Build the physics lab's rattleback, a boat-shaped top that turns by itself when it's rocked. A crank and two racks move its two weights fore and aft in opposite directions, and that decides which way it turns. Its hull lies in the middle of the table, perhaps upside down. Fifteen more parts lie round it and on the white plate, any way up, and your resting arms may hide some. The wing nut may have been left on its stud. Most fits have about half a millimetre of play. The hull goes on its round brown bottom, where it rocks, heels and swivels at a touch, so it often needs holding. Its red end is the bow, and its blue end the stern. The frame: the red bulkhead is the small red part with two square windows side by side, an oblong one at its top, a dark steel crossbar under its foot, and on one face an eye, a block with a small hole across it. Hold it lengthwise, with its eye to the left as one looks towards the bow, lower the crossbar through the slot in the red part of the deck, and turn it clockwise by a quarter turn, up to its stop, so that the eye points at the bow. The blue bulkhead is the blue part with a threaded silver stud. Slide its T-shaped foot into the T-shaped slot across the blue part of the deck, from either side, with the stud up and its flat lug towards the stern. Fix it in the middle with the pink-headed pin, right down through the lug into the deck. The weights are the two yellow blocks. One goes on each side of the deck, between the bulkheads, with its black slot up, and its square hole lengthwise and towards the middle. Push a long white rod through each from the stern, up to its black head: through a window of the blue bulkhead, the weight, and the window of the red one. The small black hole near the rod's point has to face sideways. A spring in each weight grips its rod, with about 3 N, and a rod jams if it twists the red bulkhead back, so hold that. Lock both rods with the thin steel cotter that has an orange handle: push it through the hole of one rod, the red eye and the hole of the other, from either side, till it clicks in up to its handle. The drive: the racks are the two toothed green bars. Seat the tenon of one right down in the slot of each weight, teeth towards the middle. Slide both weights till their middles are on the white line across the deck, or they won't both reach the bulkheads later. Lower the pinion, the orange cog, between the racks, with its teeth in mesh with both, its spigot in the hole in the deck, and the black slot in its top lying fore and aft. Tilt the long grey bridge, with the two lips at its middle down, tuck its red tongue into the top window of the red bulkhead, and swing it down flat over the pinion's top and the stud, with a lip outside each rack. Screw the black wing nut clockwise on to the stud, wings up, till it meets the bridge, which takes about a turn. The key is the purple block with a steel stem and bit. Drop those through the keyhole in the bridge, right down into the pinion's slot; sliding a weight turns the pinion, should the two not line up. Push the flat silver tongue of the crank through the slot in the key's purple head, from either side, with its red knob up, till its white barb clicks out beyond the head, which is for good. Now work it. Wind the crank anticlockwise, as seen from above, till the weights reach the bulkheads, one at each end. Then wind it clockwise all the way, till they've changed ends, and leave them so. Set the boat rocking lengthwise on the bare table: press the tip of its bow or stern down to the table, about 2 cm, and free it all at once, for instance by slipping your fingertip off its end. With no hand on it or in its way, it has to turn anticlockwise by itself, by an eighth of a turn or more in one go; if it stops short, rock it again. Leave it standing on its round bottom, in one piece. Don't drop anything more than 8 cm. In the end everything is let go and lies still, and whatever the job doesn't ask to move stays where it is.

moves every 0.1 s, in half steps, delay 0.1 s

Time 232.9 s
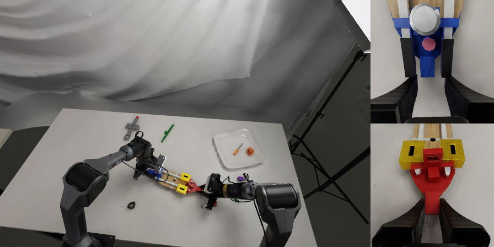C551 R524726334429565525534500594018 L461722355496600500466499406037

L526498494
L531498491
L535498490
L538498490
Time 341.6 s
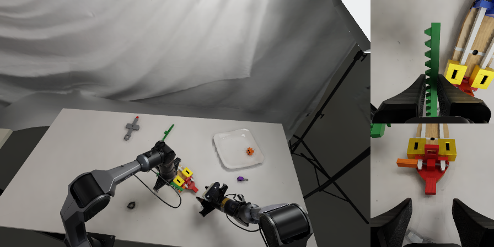C551 R526721329446564554569497573055 L489708336503600498554500584016

R494498501499502507500
R493498499
R495496498
R495496498
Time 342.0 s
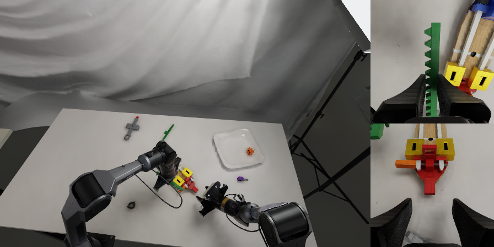C551 R526721329445564554570499572055 L489708337501600499554500584016

R496498500
R496498500
hold
hold
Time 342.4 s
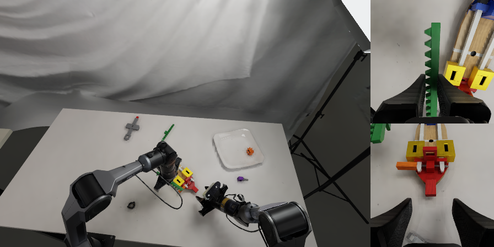C551 R526721329444563554570501571055 L490708337500600499554500584016

hold
R491506504501498497489
R482512509500496496489
R476516514500496496493
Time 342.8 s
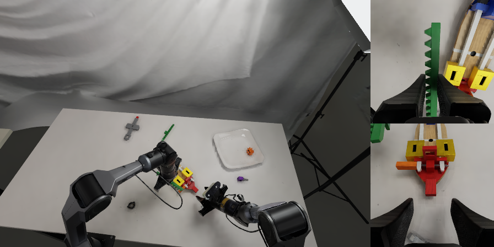C551 R526722329444563554570501571048 L490708337500600500554500584016

R473514522502496495500
R483508520
R486508520
R488510517
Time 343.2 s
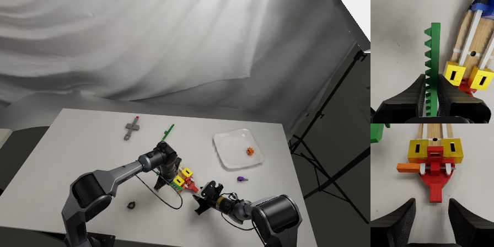C551 R522724331444564553569501572044 L490708337500600500554500584016

R489512519
R492506515
R492506515
R489506514
